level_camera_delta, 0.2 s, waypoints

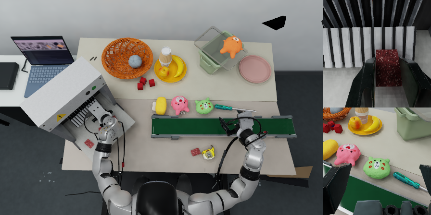R 289 808 271, -34 43 84, 93 1 37, 82. L -317 921 337, -62 51 60, 69 1 72, 25. Camera 1034, 0 93 36, 100 0 0

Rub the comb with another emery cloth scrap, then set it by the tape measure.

R500500500500500500500 L477496473499499501475
